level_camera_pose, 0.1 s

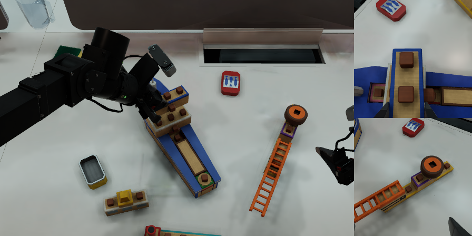R 307 531 316, -38 64 67, 87 -1 50, 87. L -37 562 442, 59 73 34, 51 -2 -86, 31. Camera 719, 0 82 57, 100 0 0
R577633329462564567587499550087 L491641361559573534551498414031

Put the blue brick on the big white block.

R577633329462564567587499550089 L493642359564570533546500411000
